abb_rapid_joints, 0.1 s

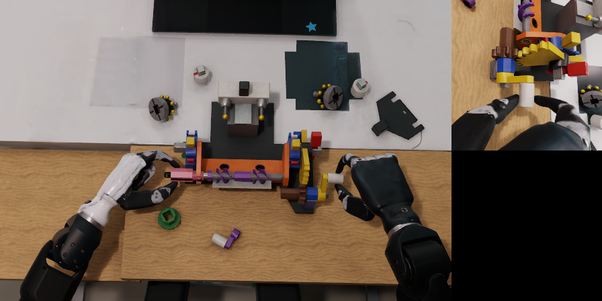R joints -21 -22 5 -13 -52 2 41, 463 -168 95, 26 52 -81, 94 7 35, 16, tips 10 95 161, 10 136 176, -5 100 117, -19 108 113, -38 117 111. L joints -16 25 -19 7 0 -11 -6, 450 113 70, 13 -96 -26, 91 1 41, 22, tips 10 104 158, 11 153 161, 26 112 111, 34 109 111, 57 108 108. Camera 119 -9 1117, 35 3 -94, 10 -100 0
T_ROB_R: MoveAbsJ [-21.3,-22.4,5.3,-13.2,-51.7,1.8,40.6], vmax, fine, tool0;
T_ROB_R: g_MoveTo 16.0;
T_ROB_R: Set_thumb [10.3,94.7,161.0];
T_ROB_R: Set_index [10.0,136.4,175.9];
T_ROB_R: Set_middle [-4.9,100.5,117.4];
T_ROB_R: Set_ring [-19.4,108.3,113.1];
T_ROB_R: Set_little [-38.3,117.1,110.5];
T_ROB_L: MoveAbsJ [-16.1,25.2,-19.0,7.1,0.1,-11.4,-6.2], vmax, fine, tool0;
T_ROB_L: g_MoveTo 22.4;
T_ROB_L: Set_thumb [10.5,104.1,157.7];
T_ROB_L: Set_index [11.5,152.9,161.2];
T_ROB_L: Set_middle [25.9,112.5,111.2];
T_ROB_L: Set_ring [34.2,109.0,110.9];
T_ROB_L: Set_little [57.4,107.9,107.6];

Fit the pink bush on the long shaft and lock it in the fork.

T_ROB_R: g_MoveTo 0.0;
T_ROB_R: Set_thumb [10.3,94.7,161.1];
T_ROB_R: Set_index [10.0,136.2,175.9];
T_ROB_R: Set_middle [-4.9,100.5,117.3];
T_ROB_L: MoveAbsJ [-16.5,24.7,-19.5,7.0,-0.2,-11.0,-6.6], vmax, fine, tool0;
T_ROB_L: g_MoveTo 3.9;
T_ROB_L: Set_thumb [10.4,103.6,157.8];
T_ROB_L: Set_middle [25.8,112.5,111.1];
